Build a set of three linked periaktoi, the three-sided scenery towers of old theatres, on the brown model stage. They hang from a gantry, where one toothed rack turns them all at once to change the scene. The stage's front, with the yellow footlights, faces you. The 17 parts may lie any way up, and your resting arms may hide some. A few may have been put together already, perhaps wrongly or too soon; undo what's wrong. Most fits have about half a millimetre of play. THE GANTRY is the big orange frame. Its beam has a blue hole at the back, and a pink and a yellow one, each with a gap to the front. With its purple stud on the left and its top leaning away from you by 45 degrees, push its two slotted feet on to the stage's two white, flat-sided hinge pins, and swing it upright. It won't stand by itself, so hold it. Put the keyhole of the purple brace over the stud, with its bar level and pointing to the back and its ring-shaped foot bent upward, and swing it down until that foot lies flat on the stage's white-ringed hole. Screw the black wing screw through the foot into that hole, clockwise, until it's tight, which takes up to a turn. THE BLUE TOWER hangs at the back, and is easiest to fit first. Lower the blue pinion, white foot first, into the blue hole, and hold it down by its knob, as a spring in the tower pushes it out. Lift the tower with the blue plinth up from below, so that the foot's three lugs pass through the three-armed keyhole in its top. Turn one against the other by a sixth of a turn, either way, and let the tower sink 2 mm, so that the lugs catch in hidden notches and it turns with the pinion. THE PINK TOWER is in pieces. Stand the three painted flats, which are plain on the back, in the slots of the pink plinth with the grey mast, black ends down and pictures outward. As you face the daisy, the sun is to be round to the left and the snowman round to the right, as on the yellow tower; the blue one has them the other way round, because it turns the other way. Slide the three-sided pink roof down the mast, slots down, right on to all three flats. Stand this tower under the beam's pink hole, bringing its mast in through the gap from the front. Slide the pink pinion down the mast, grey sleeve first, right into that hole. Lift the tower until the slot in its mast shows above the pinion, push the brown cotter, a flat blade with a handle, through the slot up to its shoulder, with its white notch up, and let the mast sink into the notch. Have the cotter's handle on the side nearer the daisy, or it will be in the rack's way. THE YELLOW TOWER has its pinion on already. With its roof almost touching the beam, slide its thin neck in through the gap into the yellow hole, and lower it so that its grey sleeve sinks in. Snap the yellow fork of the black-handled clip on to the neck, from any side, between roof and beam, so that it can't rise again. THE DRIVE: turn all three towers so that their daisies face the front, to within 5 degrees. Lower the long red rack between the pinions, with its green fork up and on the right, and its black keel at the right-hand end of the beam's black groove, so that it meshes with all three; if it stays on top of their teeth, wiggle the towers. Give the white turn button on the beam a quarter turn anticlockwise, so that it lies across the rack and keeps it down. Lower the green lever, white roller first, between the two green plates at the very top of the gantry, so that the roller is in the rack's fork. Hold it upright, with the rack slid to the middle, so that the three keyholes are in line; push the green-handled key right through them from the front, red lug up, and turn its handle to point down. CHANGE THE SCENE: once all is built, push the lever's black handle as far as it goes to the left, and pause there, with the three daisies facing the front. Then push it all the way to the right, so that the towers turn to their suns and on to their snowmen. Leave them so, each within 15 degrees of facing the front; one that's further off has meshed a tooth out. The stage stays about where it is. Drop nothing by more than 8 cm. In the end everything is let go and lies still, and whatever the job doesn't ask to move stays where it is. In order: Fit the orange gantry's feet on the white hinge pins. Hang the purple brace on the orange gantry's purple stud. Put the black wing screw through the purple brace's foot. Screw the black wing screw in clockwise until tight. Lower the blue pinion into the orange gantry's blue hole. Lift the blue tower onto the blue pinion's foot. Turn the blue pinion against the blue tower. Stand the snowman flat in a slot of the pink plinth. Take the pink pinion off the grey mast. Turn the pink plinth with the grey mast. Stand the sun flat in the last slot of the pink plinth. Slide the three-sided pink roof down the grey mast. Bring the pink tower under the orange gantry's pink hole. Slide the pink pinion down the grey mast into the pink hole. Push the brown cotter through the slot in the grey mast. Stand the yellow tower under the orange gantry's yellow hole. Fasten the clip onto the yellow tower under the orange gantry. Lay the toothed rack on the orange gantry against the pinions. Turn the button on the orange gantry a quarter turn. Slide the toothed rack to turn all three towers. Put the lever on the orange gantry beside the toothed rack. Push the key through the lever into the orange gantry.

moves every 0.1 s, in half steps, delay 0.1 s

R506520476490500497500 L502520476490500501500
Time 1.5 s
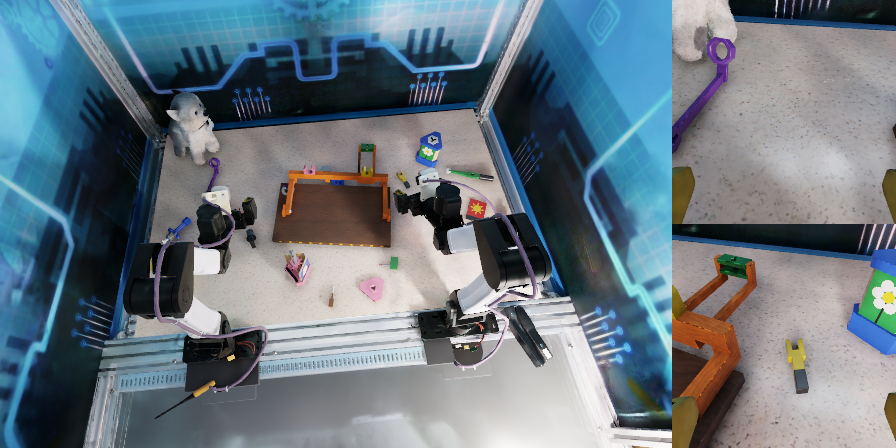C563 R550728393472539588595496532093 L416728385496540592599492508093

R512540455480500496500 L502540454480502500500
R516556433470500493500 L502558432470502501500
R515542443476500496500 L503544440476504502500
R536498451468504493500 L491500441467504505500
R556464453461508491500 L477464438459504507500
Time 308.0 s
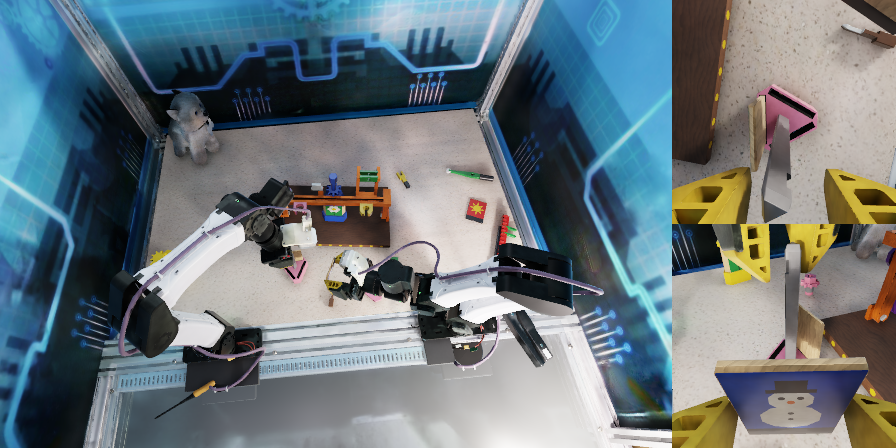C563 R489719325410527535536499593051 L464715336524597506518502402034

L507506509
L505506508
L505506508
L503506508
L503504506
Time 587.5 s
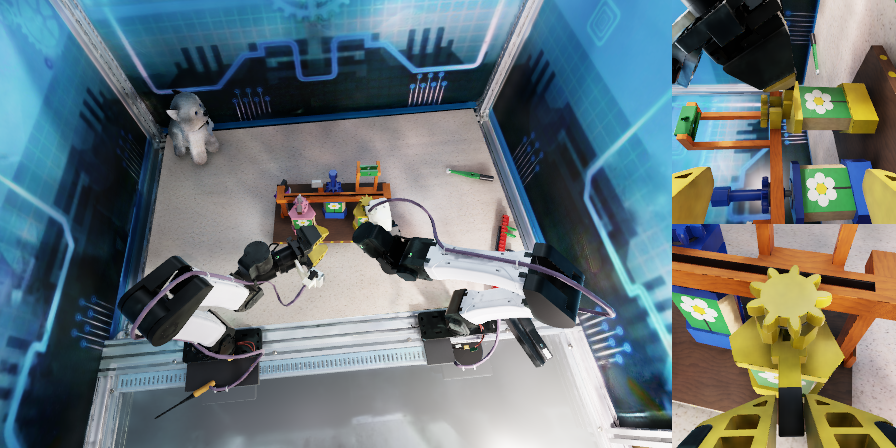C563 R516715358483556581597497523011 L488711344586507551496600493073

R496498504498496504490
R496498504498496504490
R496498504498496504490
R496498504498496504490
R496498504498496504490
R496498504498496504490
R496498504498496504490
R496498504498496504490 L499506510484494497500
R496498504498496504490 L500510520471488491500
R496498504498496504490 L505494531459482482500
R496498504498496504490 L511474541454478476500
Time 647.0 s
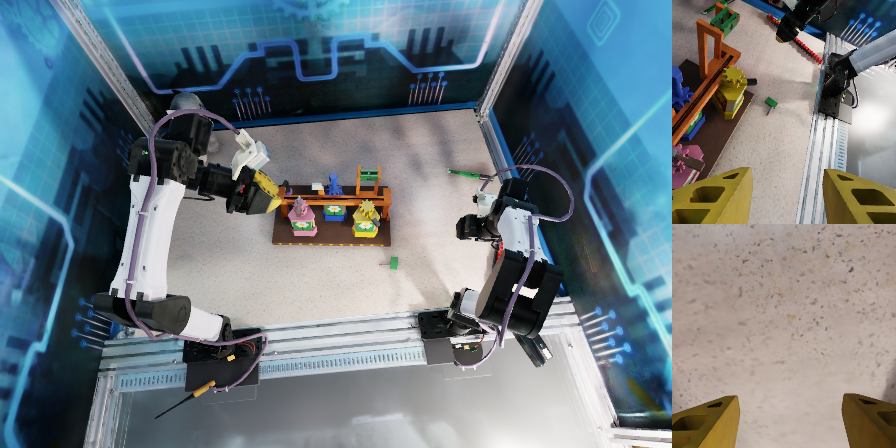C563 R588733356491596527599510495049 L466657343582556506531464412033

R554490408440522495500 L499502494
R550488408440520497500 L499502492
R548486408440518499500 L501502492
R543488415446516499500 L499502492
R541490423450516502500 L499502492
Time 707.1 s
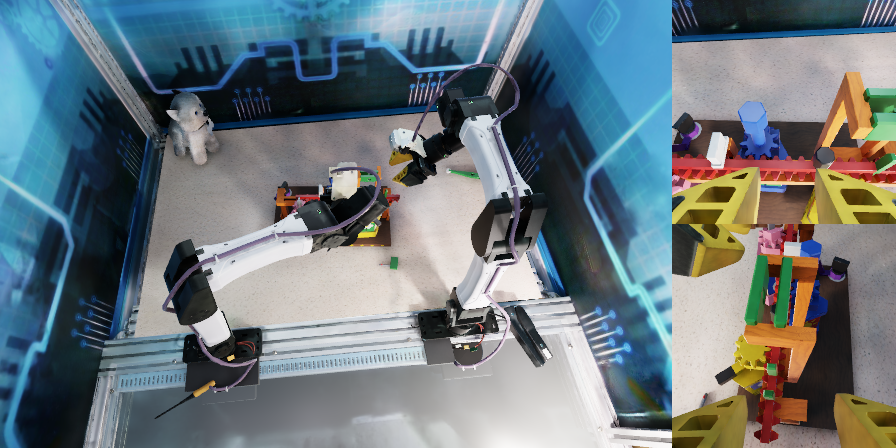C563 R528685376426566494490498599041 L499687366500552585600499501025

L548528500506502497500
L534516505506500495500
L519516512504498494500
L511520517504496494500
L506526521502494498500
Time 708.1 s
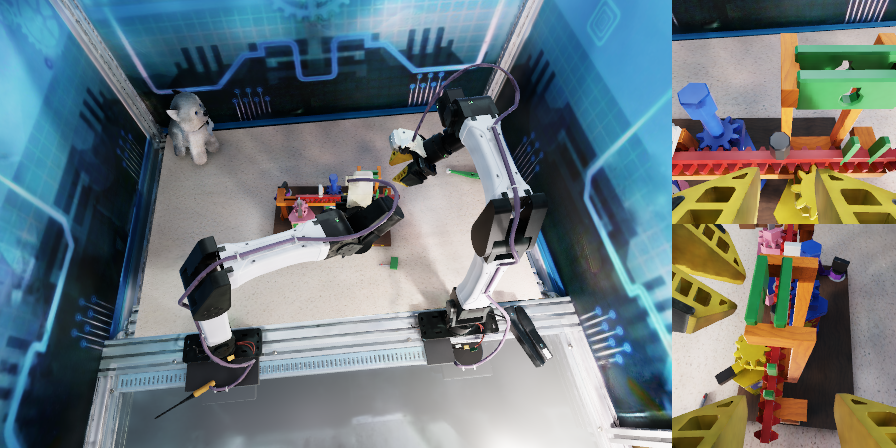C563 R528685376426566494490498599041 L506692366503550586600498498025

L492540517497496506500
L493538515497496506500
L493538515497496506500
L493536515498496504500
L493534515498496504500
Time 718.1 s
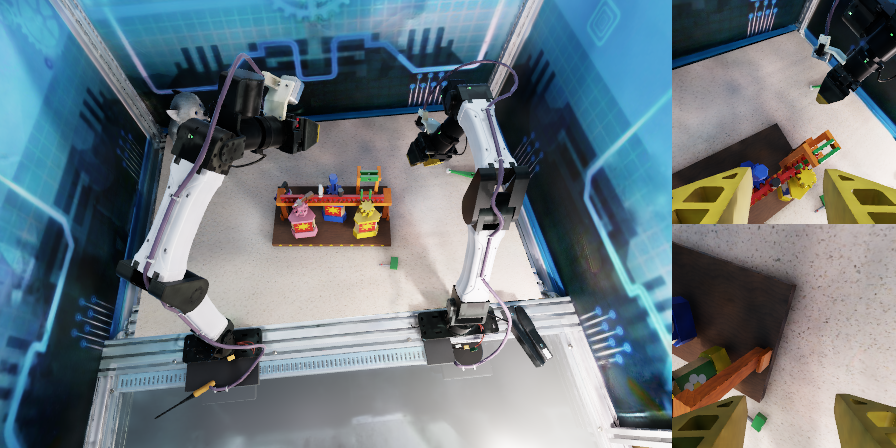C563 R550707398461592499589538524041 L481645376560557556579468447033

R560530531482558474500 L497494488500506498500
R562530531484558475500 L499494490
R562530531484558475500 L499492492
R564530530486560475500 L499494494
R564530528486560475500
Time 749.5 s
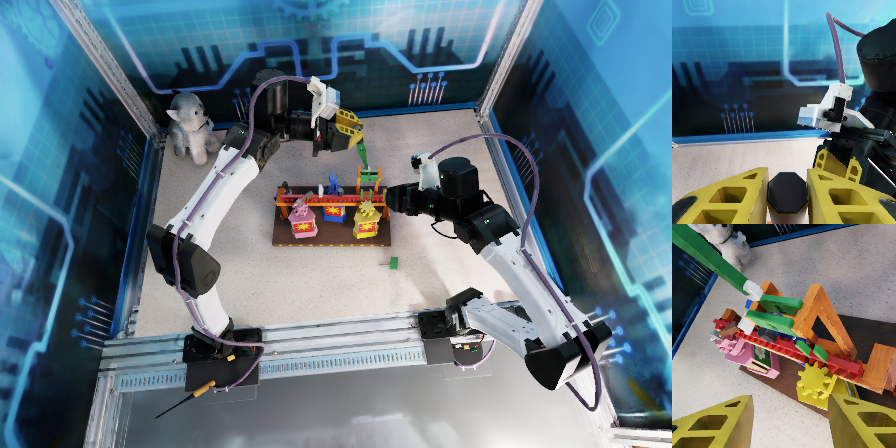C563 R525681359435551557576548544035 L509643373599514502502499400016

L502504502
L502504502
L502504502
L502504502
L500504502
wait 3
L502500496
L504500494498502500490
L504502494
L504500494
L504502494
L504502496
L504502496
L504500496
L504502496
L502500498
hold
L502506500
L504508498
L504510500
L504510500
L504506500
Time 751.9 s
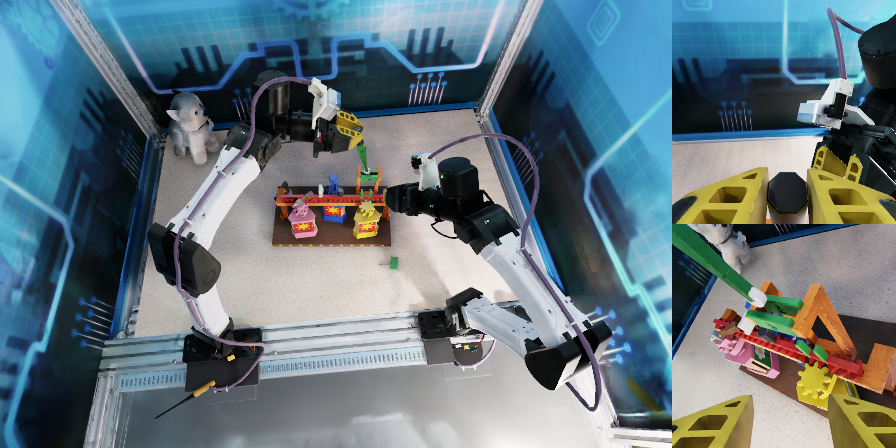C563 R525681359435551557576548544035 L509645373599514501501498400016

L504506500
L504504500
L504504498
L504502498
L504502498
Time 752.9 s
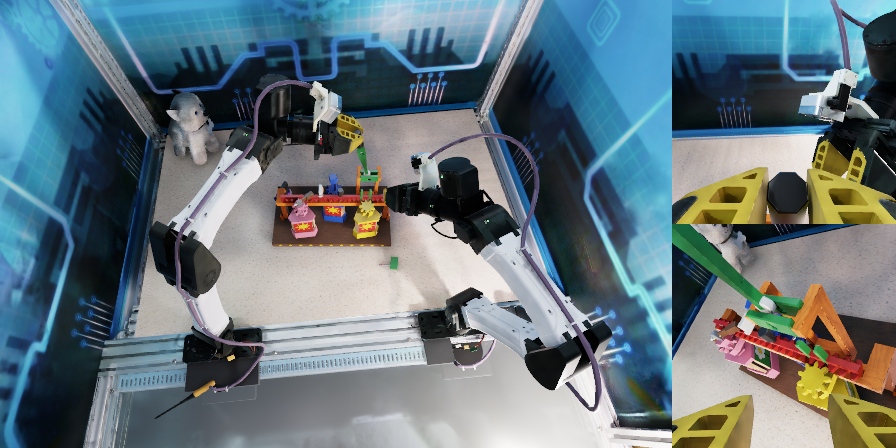C563 R525681359435551557576548544035 L509648374599515501501497400016

L504498496
L504490494506498499490
L503488494506498499490
L503490494506498499490
L502490496
L502490496
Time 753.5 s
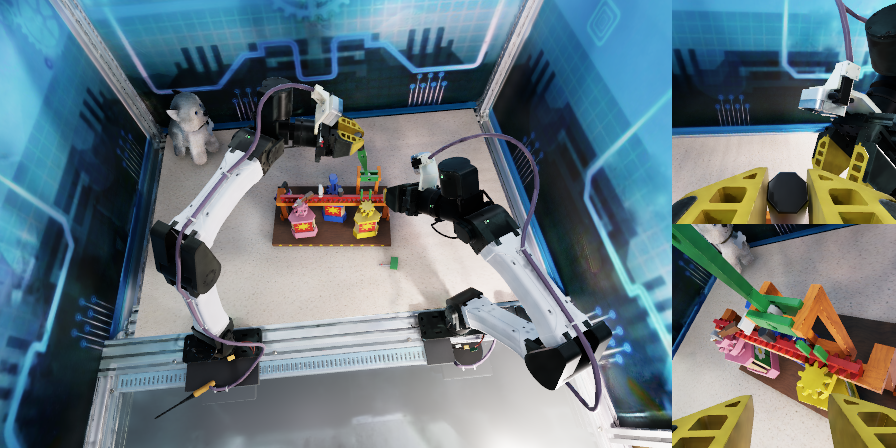C563 R525681359435551557576548544035 L510650374599515500501496400016

L500490496
L498492498
L496492498
L496490498
L496488498
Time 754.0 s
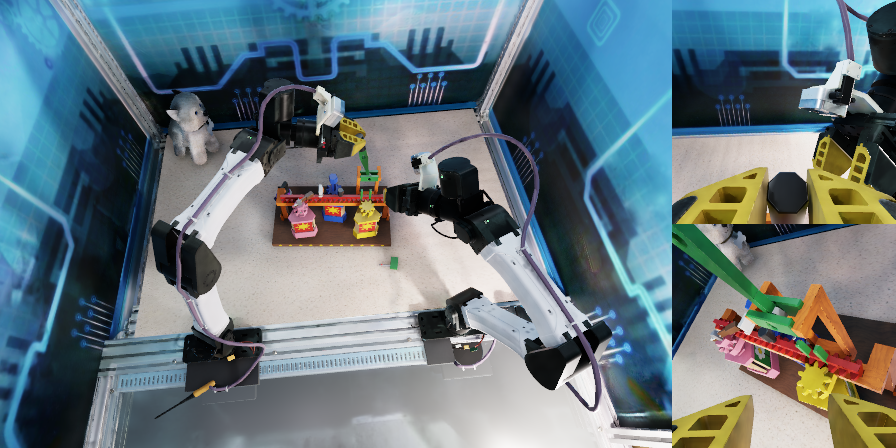C563 R525681359435551557576548544035 L510650374599515501501496400016

L496486498
L496488498
L498492498
L498496500
hold
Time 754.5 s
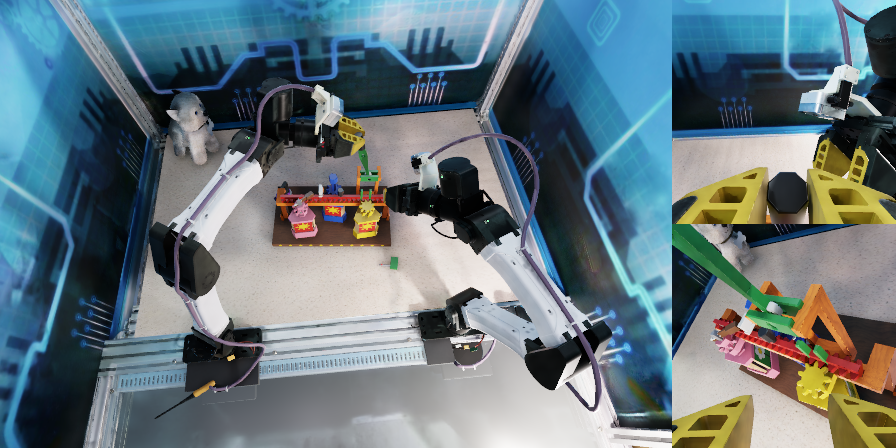C563 R525681359435551557576548544035 L510649373599514502502498400016

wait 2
L502502502502500498509
L504506502
L506514503
L506520503500500500500
L506526503500500504500
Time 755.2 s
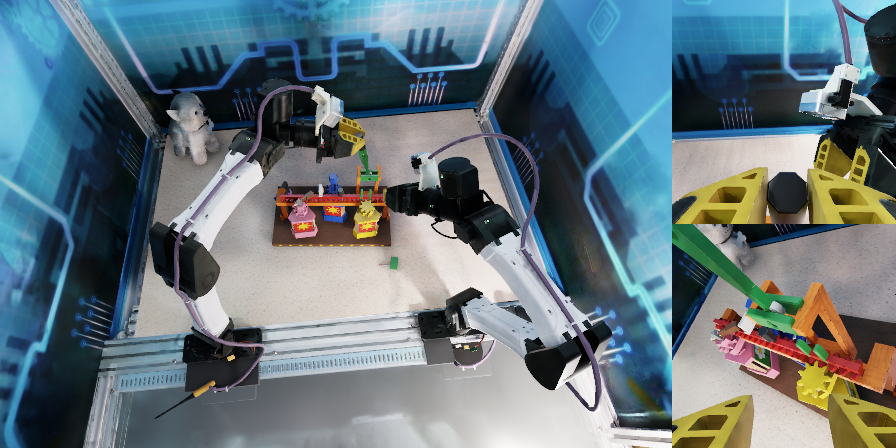C563 R525681359435551557576548544035 L510650373599514502502499400017

L504530502497500506500
L506528503497500508500
L508530503497500510500
L510530503497500512500
L512528503495500512500
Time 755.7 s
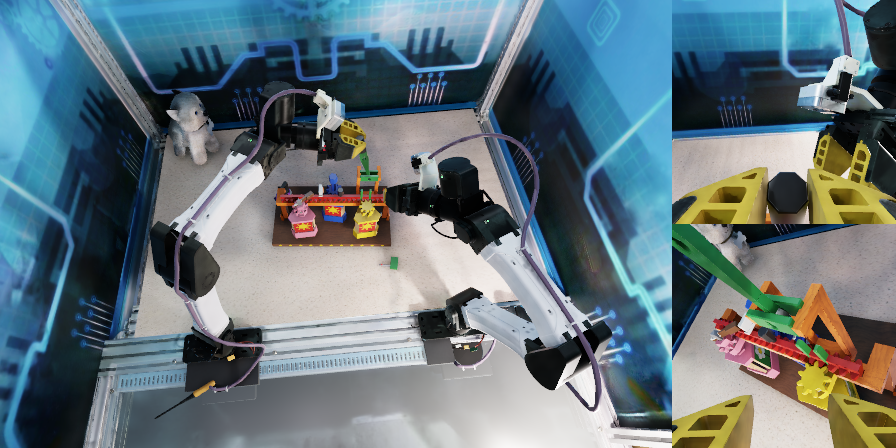C563 R525681359435551557576548544035 L511651373599515501501500400017

L512526505495500512500
L513526507493500511500
L513530507493500513500
L515536509491500513500
L517542511489500513500
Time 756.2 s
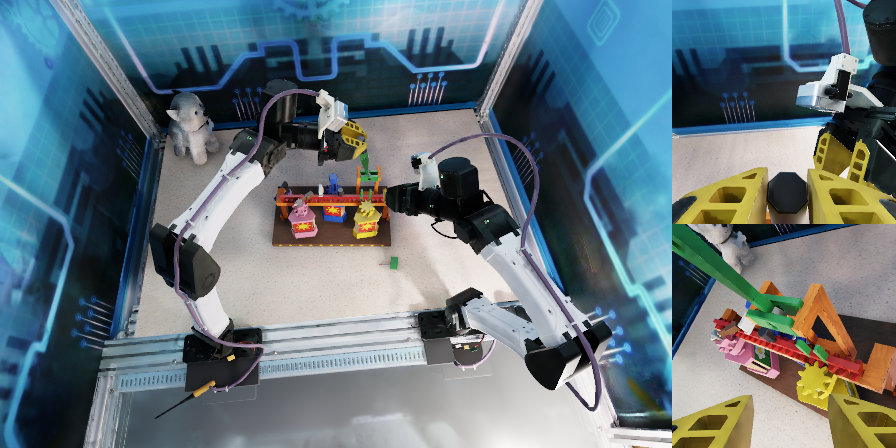C563 R525681359435551557576548544035 L511650372598518503502503400017

L519548514487500515500
L519548514487500515500
L517546511489502515500
L515546509489502513500
L515548511489502515500
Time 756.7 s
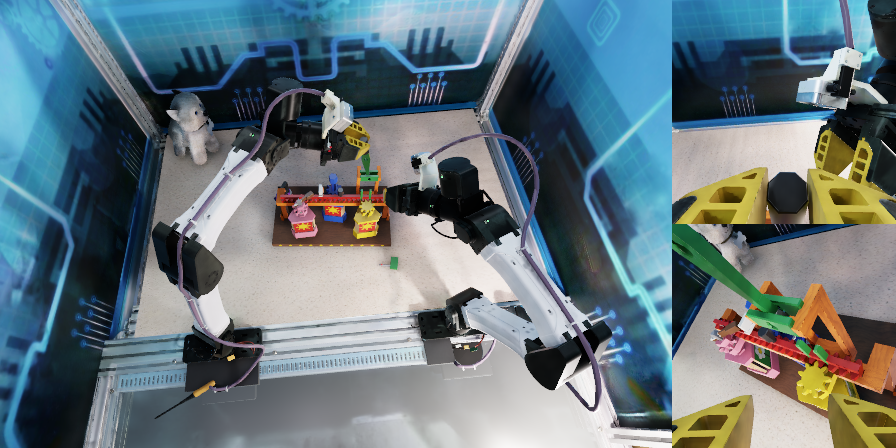C563 R525681359435551557576548544035 L513651372597522503502503400017

L515550511489500515500
L517552511489500515500
L515556511489500517500
L515558513489500517500
L515560513487500517500
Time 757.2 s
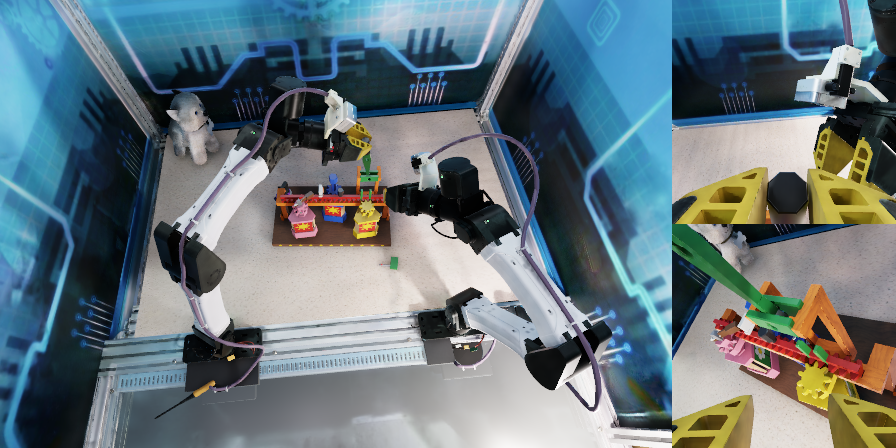C563 R525681359435551557576548544035 L514651371597525503502504400017

L515564513486500519500
L515566513486500519500
L515568513486500519500
L515570515486500519500
L517572515486500519500
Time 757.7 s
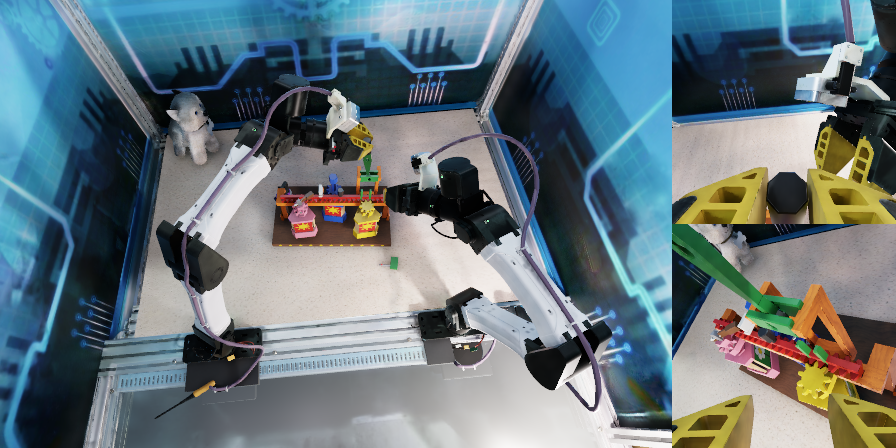C563 R525681359435551557576548544035 L514651371596528503502505400017

L519572516484500519500
L519574516484500519500
L519574514484500519500
L517574513485500517500
L515574513485502517500
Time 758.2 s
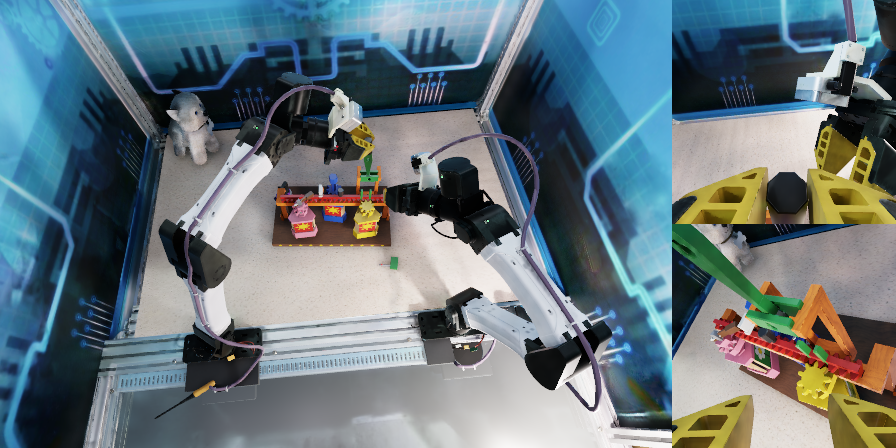C563 R525681359435551557576548544035 L515651371596529503502505400017

L515574515485502515500
L515574513485502515500
L515574515485500515500
L513572513485500515500
L511572513485500515500
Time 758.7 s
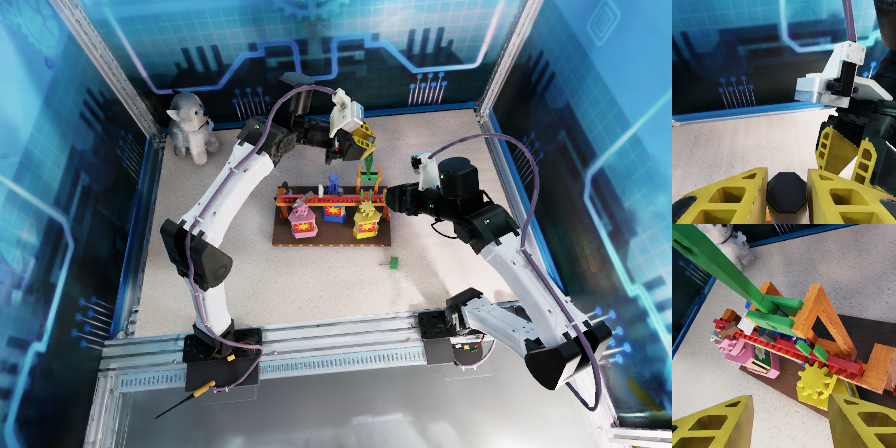C563 R525681359435551557576548544035 L516651371595530503501506400017

L509572513483500515500
L507570515483498515500
L507570515483498515500
L507570515483498515500
L507570515483498515500
L505568514483498515500
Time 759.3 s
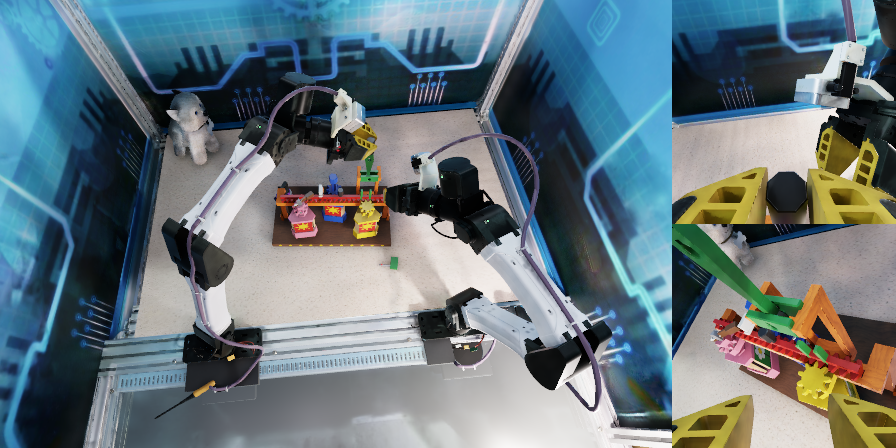C563 R525681359435551557576548544035 L516652371596530502500507400017

L503566512483498515500
L503566512483498515500
L501564512485498515500
L501560512485498513500
L499546508487498511500
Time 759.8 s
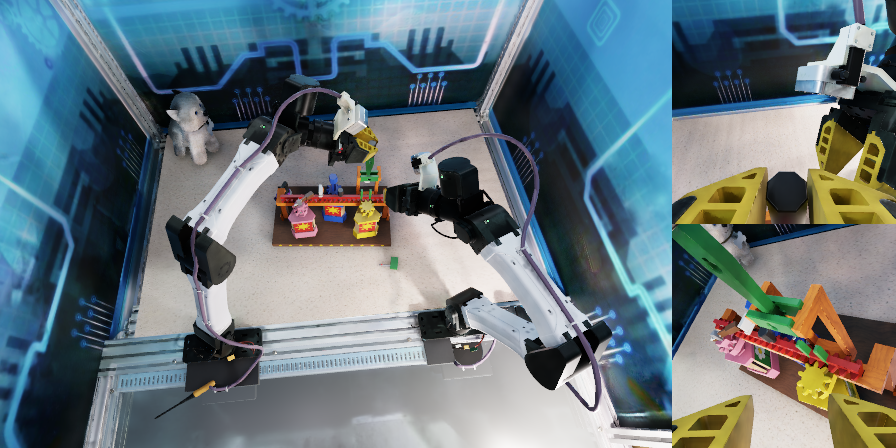C563 R525681359435551557576548544035 L517657372594534501500502400017

L496508502
L494472497506498495500
L494472497506498495500
L494472497506498495500
L496472496506498495500
L496472496506500495500
L496474496504500494500
L498474496504500494500
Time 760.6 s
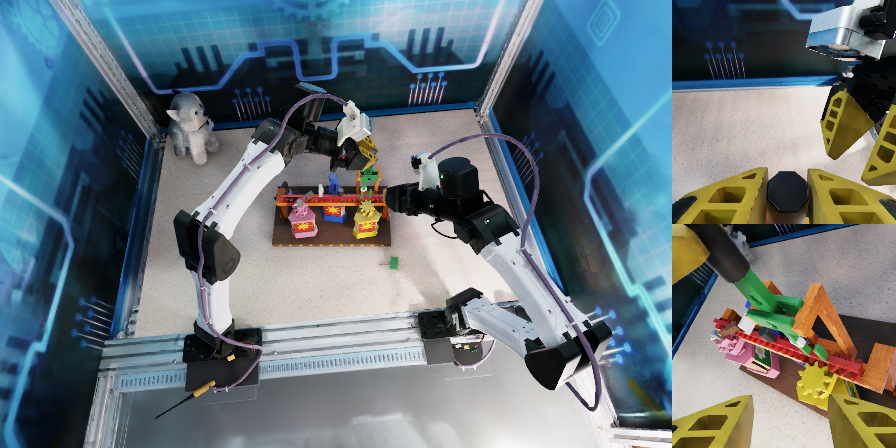C563 R525681359435551557576548544035 L518665373592539500501497400017

L499474494504500494500
L500478496504502494500
L502486496
L502498498
hold
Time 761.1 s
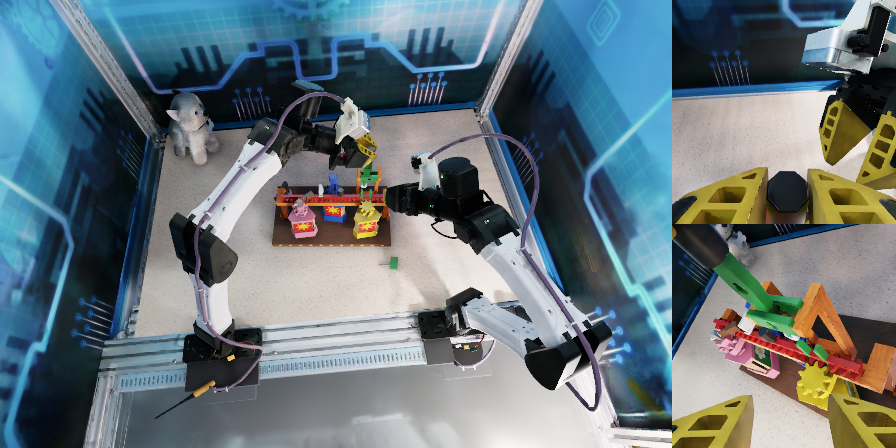C563 R525681359435551557576548544035 L517661373593537502502500400017

hold
hold
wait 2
L502504500
L502504500
L502506500
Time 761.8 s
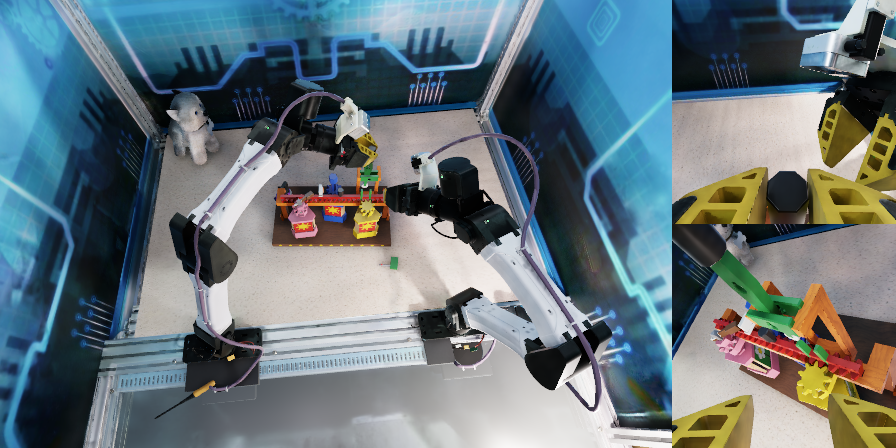C563 R525681359435551557576548544035 L517660373593536501501500400017

L502506500
L504502502498500498500
L506500504
L507506507
L507514509
L505520508
L505526508
L505530508
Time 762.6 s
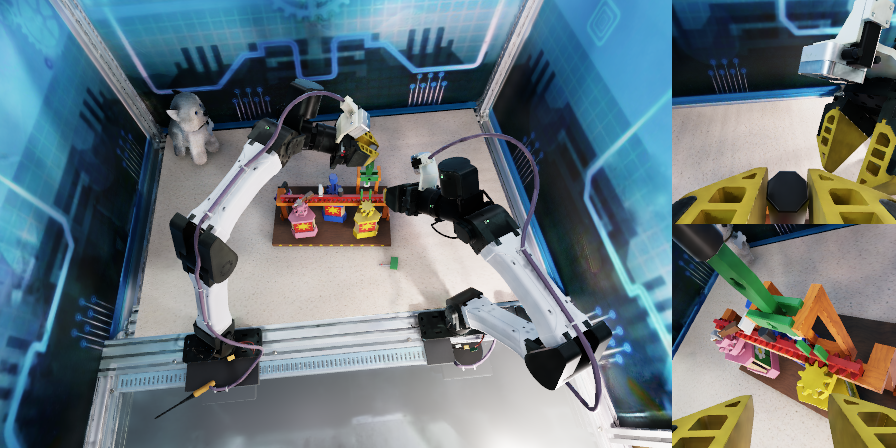C563 R525681359435551557576548544035 L518660373594535500500500400017

L503528508
L503524506
L503522506
L501518506
L502516504
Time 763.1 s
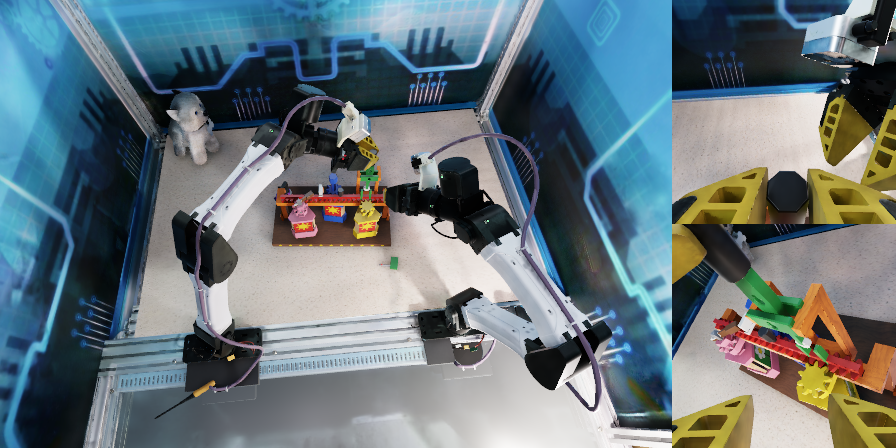C563 R525681359435551557576548544035 L518664373594535499500498400017

L502516504
L502514504
L500514502
L498514502
L498516502502494502500
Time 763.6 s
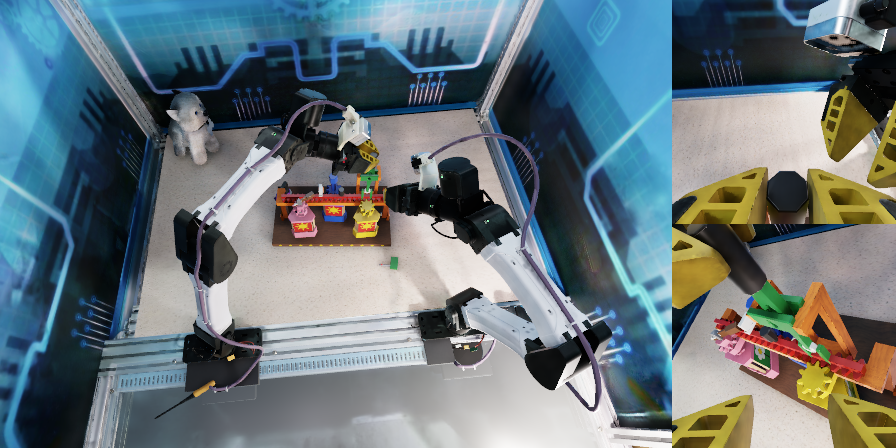C563 R525681359435551557576548544035 L519667373594534498499498400017

L498518502500494504500
L498512502500494504500
L496508502502494504500
L496508502502494504500
L496506502502494504500
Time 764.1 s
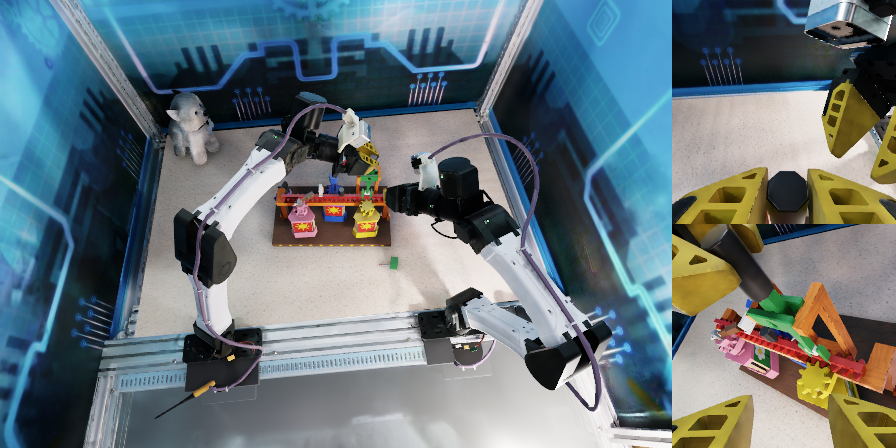C563 R525681359435551557576548544035 L519669373594534498499497400017

L496506502502494504500
L496504502502494504500
L496504504502494504500
L496504504502494504500
L498502504
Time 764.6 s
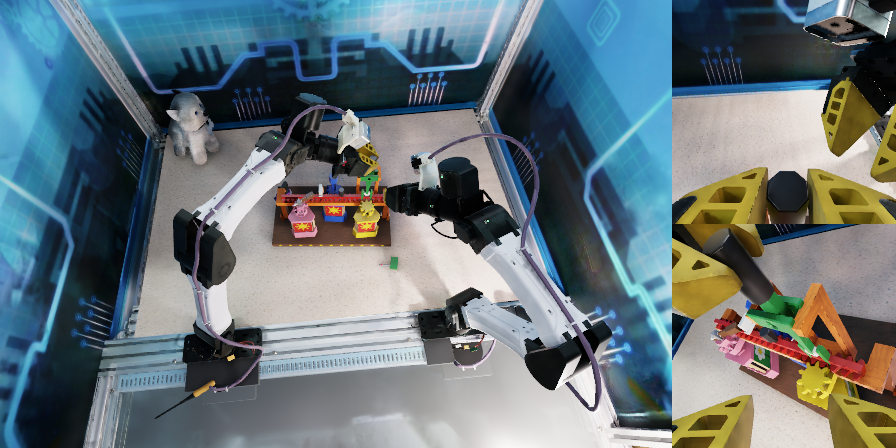C563 R525681359435551557576548544035 L519669373594535499500498400017

L498500504
L498496502
L498496502
L498496500
L498496498
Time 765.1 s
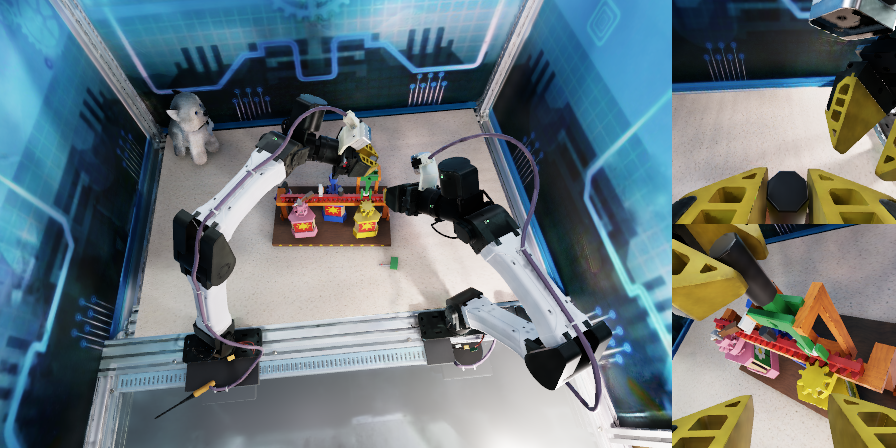C563 R525681359435551557576548544035 L519670373593536500501498400017

L498496500
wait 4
R497510494509486493500
R493522487515474485500
R495550488520460476500
R497576488520454472500
R505596490519450469523
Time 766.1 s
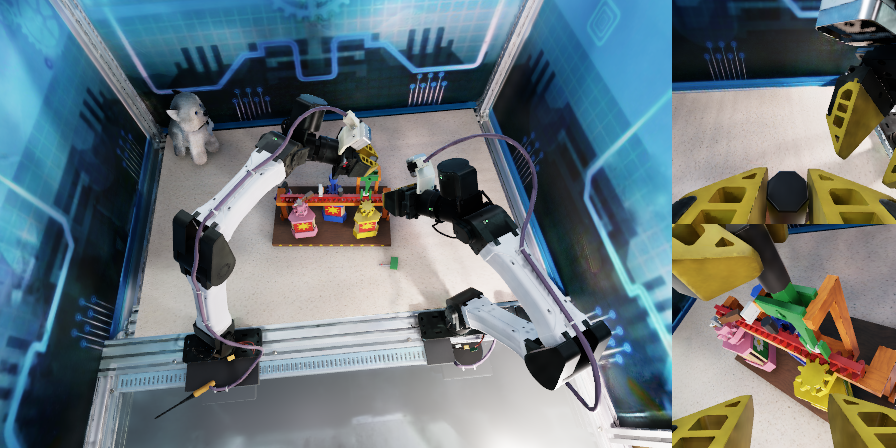C563 R524683358433552553574540555035 L519670373593536501501498400017

R507600491518446471523
R503568490516456481511
R503564484519454486500
R506568478521448488500
R506560482515458489500
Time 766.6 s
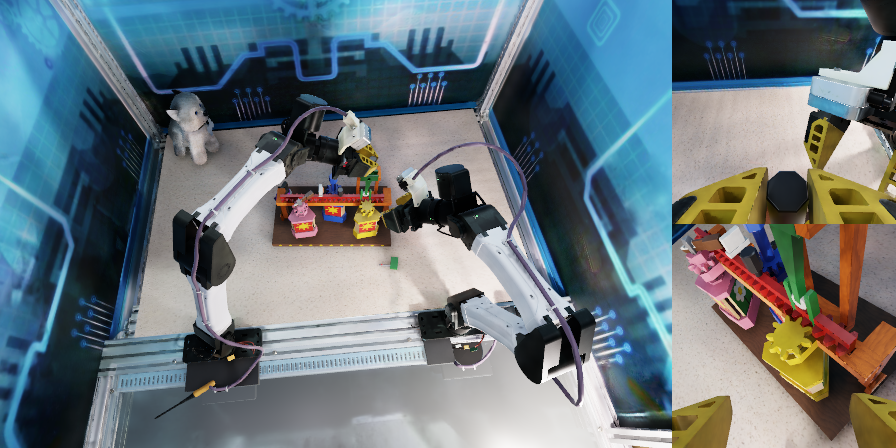C563 R527699357431560540563523574057 L519670373593536500501498400017

R506566476515454491500
R509568469518448496500
R516582459522444500500
R516584453524440504500
R510568451533440513500
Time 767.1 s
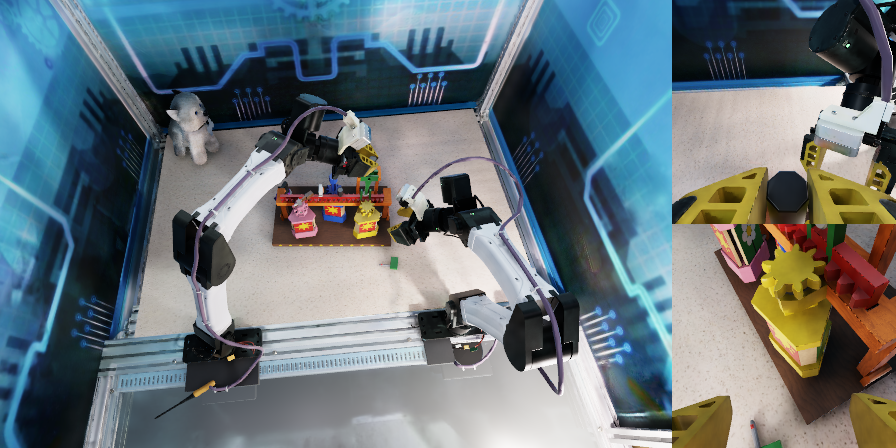C563 R531713354427562528544512589057 L518670373593536500501498400017

R508556453540442520500
R508550455546450524500
R507546462552458526500
R505548462534472527500
R503548462518482524500
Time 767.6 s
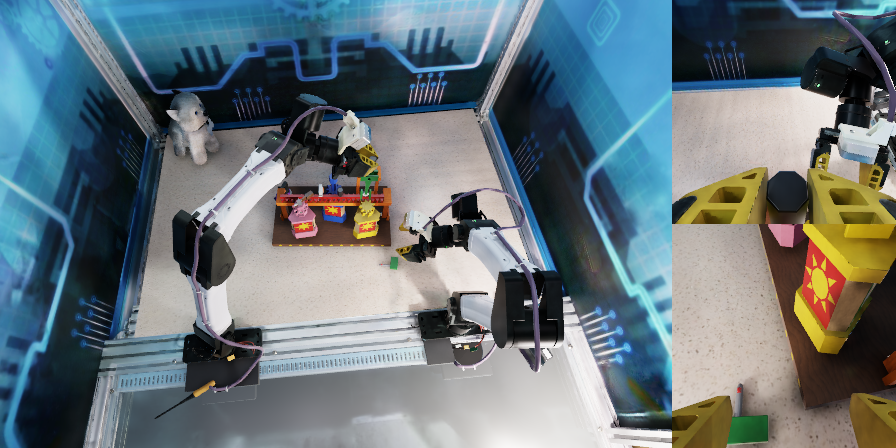C563 R535727349418553519519494598057 L518670373593536500501498400017

R501542464504490520500
R501534466498494518500
R498518472497496516500
R494514471495496516500
R493514469493498515500
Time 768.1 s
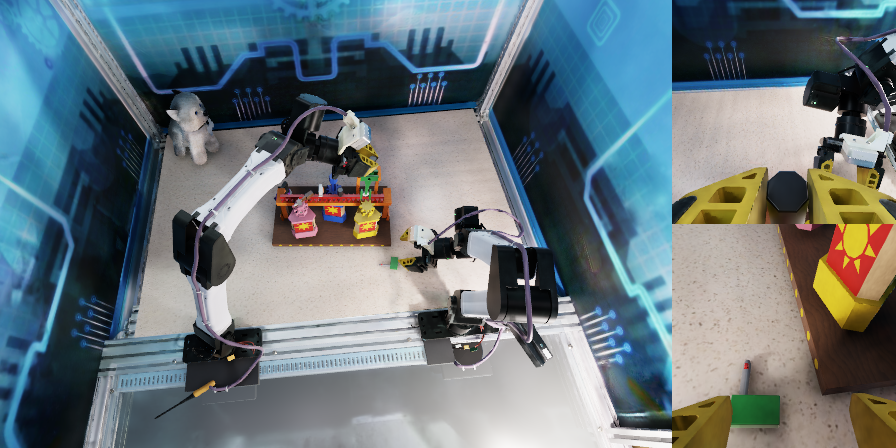C563 R537735346414548518515490598057 L518670373593536500501498400017

R493518465487498515500
R493516465487500515500
R493514469487500515500
R493514467487500515500
R493512469485500515500
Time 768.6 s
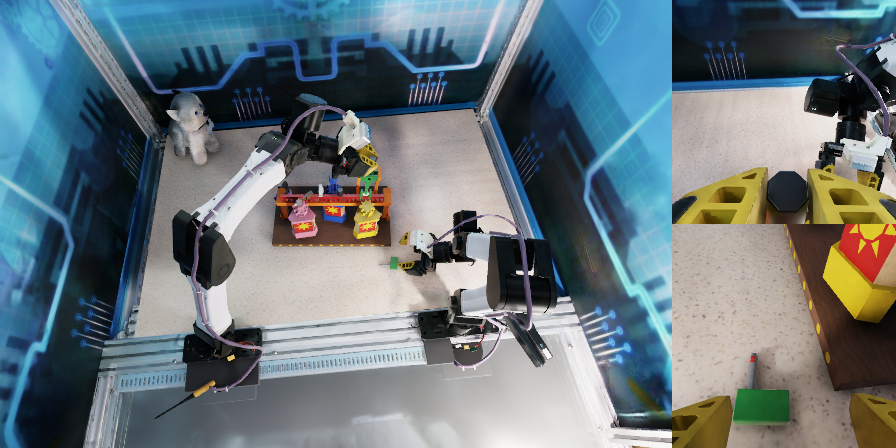C563 R537739344413547516514492599057 L518670373593536500501498400017

R493508469487500515500
R494502471489500513500
R494500471489500513500
R494498473489500513500
R492498473489500513500
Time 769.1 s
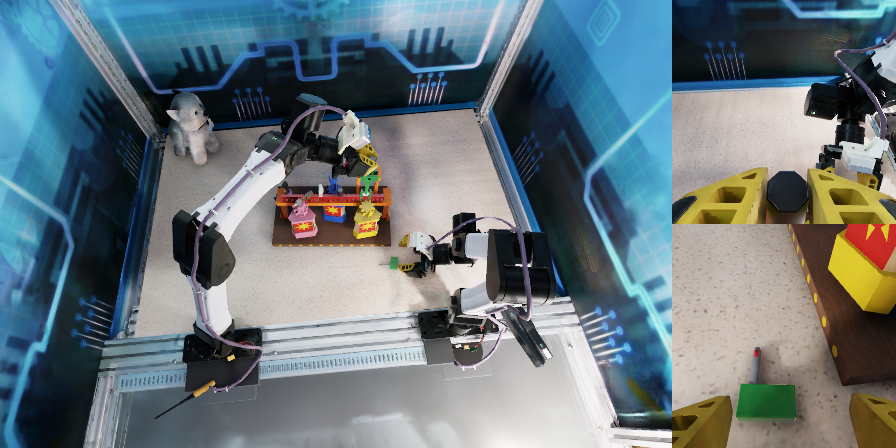C563 R537741344413547516514493599057 L518670373593536500501498400017

R492496473489500513500
R492496473489500513500
R494496475489500511500
R496496482491500507500
R497498486494500505500
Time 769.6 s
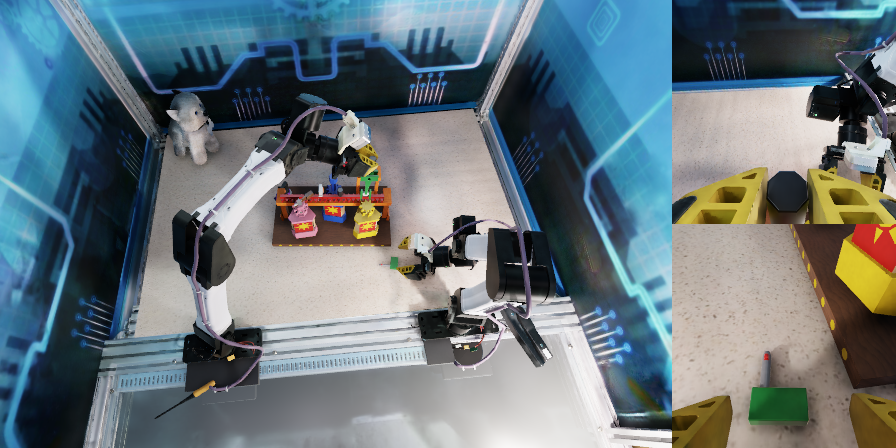C563 R536740342411544515515496599057 L518670373593536500501498400017

R499500490494500503500
R501500494
hold
hold
hold
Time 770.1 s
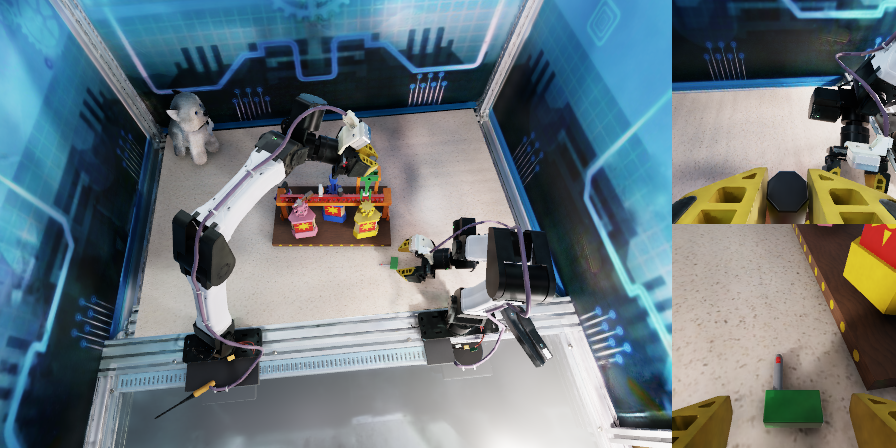C563 R536740340410542513514499599057 L518670373593536500501498400017

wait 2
R499504514506502499500
R496508526510502497500
R492514527510502497500
R488518523508502497500
R485520511506500497500
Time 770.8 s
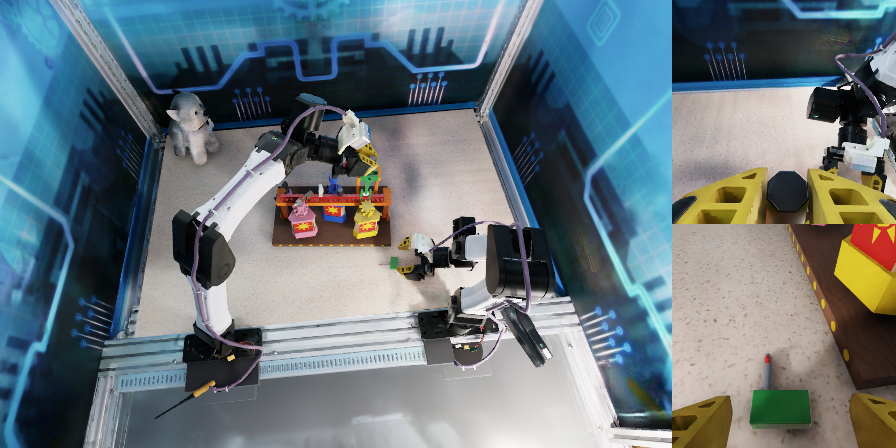C563 R535741342410542515516497599057 L518670373593536500501498400017

R488520505504500496500
R491516507
R493516507504500496500
R494516505502500496500
R496516504
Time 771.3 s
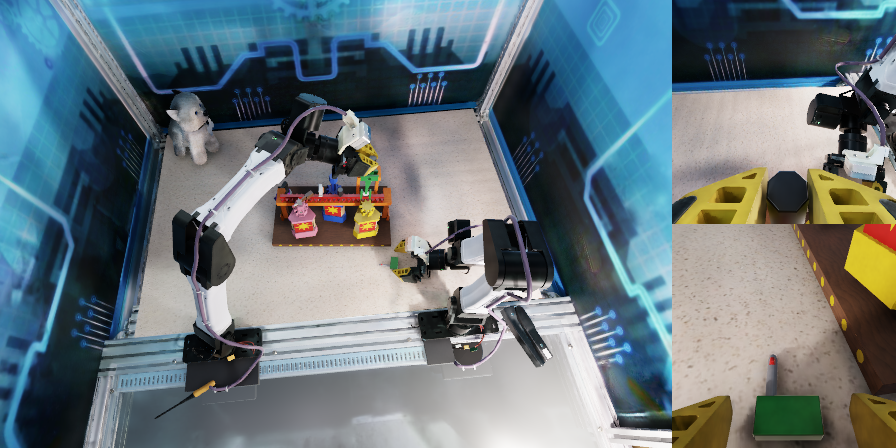C563 R533744341410541514515499599057 L518670373593536501501498400017

R496516502501500494500
R498516502
R498516500501500494500
R500514502
R500512504
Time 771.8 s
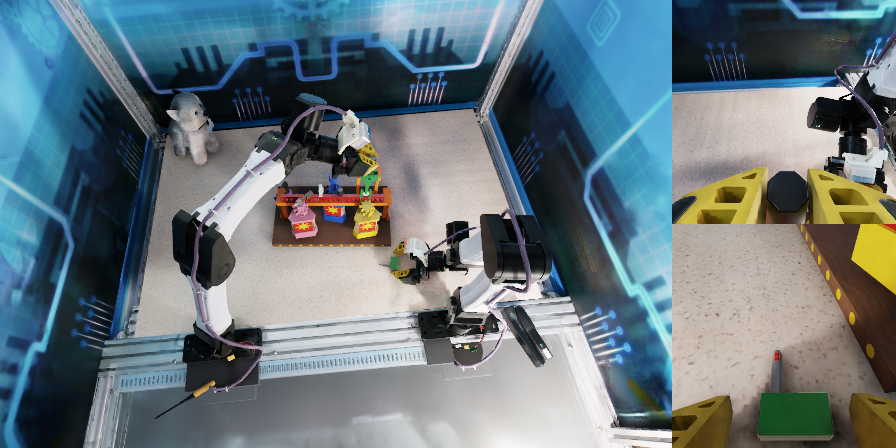C563 R533745340410541513515501599057 L518670373593536501501498400017

R499510506
R499508506503500494500
R499508506503500494500
R499508506503500494500
R499508506503500494500
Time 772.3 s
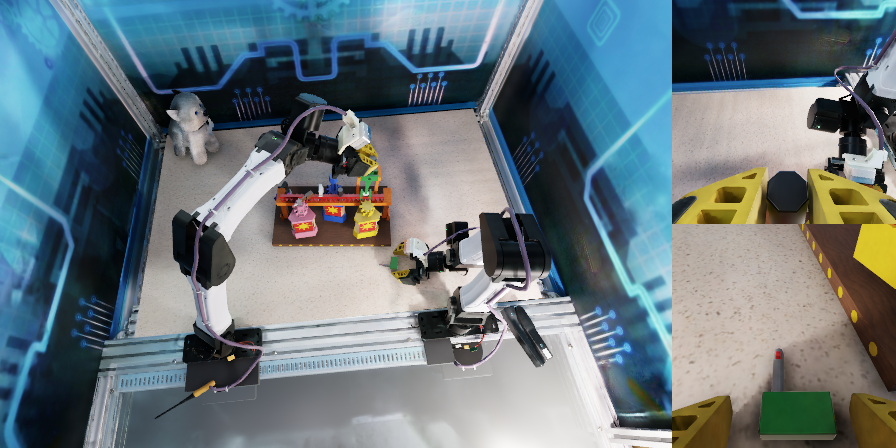C563 R533746340410541513514501599057 L518670373593536501501498400017

R502506504
R502504502
hold
hold
hold
R500502500502500500460
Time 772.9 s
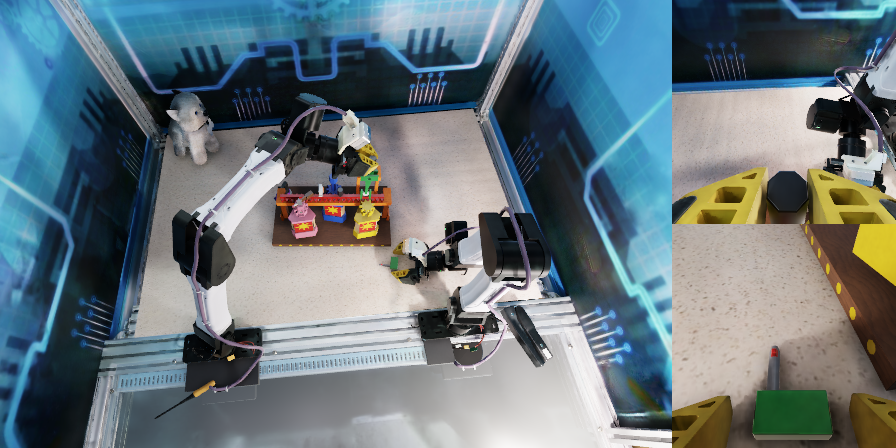C563 R533747341411543513514500599057 L518670373593536501501498400017

R500502500502500500460
R500502500500500500462
R500502498500500500466
R500502498500500500466
R500502498500500500466
